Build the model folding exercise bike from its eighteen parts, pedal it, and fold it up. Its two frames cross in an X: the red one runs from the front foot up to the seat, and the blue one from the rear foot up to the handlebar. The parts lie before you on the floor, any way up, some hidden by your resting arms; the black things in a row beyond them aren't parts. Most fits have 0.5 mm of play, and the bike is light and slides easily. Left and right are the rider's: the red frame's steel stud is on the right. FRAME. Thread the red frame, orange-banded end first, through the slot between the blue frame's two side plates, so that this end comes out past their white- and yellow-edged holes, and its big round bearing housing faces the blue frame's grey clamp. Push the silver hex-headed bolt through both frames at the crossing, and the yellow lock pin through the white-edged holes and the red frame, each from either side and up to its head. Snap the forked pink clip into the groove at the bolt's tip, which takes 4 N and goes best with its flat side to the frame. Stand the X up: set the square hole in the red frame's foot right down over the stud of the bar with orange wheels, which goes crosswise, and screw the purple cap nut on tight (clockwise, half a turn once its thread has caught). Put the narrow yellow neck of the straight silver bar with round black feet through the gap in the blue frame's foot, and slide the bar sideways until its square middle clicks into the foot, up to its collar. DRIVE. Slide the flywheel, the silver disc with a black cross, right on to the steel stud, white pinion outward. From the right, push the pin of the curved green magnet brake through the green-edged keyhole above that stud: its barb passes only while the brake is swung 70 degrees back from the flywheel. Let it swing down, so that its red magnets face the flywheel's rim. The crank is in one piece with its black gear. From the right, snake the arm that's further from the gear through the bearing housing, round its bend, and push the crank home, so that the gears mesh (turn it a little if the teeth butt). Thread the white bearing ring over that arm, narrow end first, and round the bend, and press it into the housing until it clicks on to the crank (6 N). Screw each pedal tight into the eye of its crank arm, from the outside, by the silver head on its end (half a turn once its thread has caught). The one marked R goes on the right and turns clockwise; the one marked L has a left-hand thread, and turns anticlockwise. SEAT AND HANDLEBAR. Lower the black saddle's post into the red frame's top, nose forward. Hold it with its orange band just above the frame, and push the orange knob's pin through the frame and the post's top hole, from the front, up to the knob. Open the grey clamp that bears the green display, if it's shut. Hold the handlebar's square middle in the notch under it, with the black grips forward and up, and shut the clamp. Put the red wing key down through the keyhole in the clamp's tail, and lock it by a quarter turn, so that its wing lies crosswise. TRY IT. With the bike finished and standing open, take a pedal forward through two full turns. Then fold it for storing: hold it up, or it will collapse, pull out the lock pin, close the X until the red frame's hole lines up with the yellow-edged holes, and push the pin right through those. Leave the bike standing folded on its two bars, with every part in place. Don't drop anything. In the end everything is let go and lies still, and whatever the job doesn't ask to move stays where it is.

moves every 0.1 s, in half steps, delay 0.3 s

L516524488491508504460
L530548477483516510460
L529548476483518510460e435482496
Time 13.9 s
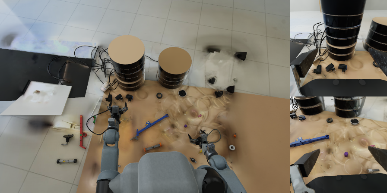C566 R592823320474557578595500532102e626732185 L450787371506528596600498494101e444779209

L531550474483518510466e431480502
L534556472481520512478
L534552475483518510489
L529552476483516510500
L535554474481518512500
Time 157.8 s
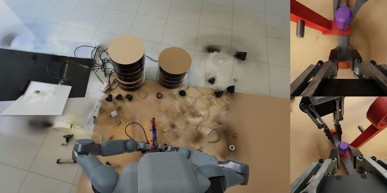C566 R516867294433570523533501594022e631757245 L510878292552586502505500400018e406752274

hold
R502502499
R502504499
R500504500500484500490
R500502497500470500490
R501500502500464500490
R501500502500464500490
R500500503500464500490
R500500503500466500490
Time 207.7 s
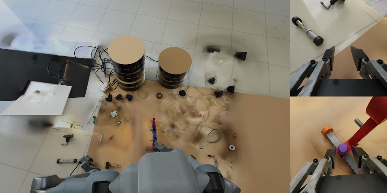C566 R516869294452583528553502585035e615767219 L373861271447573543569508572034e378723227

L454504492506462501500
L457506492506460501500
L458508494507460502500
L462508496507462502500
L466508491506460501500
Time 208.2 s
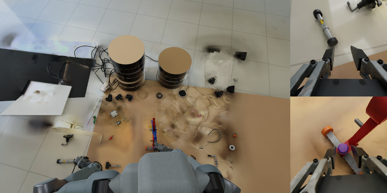C566 R516869294452583528553502585035e615767219 L361862268435572524539505592034e381728221

Re507498510 L468508494506460501500
Re507498510 L469514498506474501500
L471518504504488502500e523534478
L476516501501494502500e525532474
L481514494500492500500
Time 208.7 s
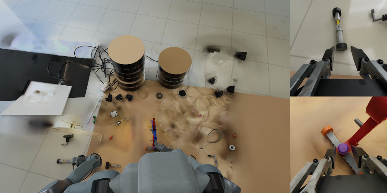C566 R517869294452583528553502585035e616767219 L354865265430571504507501600034e385737217

L480510497
L484508502
L487508502502496499500e523524478
L488510501e528530471
L488508497500494500500
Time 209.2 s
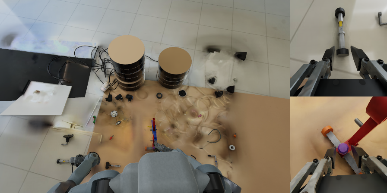C566 R517869294452583528553502585035e616767220 L349869264429570501501500600034e390743213

L490504497
L495500504
L498500504
L500500503
L501500504
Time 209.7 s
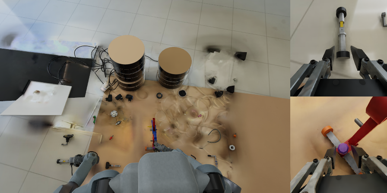C566 R516869294452583528553502585035e616767220 L347871264429570499499500600034e393747210

L501500504
L499498506
L499498506
L499498506
L498498504
L498498504
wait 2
L492502503510500497493
L487504502519498496493
L477512492513498498495
L475520494e529526476
L478520494503498500500e533530480
L483516490
L482512493
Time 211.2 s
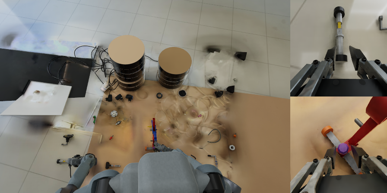C566 R516869294452583528553502585035e616767220 L344873266431572506499491600028e394746207

L487512500
L490510500e519518496
L492510499e521520494
L491512494
L490508497
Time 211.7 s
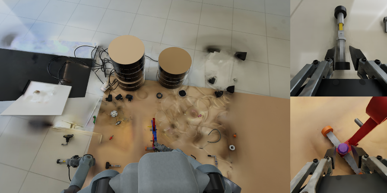C566 R516869294452583528553502585035e616767220 L340876265430572506498490599028e399751205

L494506502
L498502501
Le509506496
L502502499499500498471e509506496
L502504496499498498471
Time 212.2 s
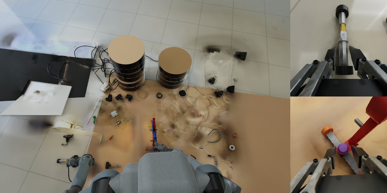C566 R516869294452583528553502585035e616767220 L338878265431572506498490599028e401754205

L500500497500500500482
L502500499500500500484
L502500499500500500484
L500500500500500500484
hold
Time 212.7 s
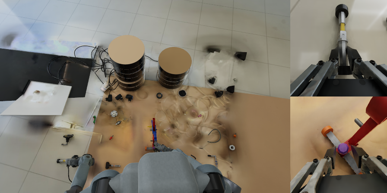C566 R516869294452583528553502585035e617766219 L338878265431572505498490600016e402754204

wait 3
R523462488498500501500
R549424476497502502500
R559428496489514508495
R552450516482524516495
R555466534479528516500
R557474532478528514500
R551476534478528514500
R550478533478528514500e520480507
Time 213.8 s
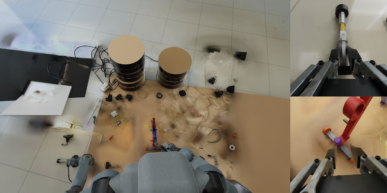C566 R528857293448582525562515577031e626757216 L338878265431572505498490600016e402754204

R544482532478528514500e522482513
R542486533478528514500
R535486534478528514500
R531488532478528514500e508494511
R523488528478528517500e513492518
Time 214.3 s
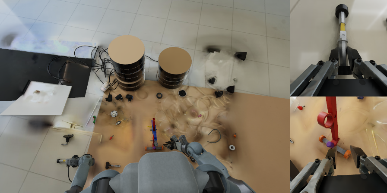C566 R538851300442578522574540554031e629753215 L338878265431572505498490600016e402754204

R527492530478528514500
R520492530478528514500
R514492532478528514500e514494525
R513494530478528514500e520490533
R510496527478526514500
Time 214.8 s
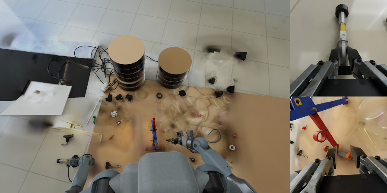C566 R544847308436574521577560523031e630753217 L338878265431572505498490600016e402754204

R502498523476526515500
R499496528476528515500e502504519
R494498529478528514500e500506520
R491500524478526514500
R487500522478526517500
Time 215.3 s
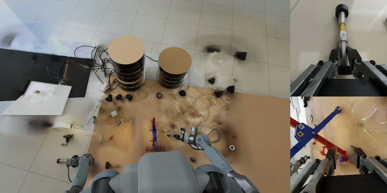C566 R546845315431569524568572489031e631754222 L338878265431572505498490600016e402754204

R483500528478528517500e497508520
R482502529479528516500e503502528
R480504523478524514500
R470506520476526515500
R465506526478528517500e485518516
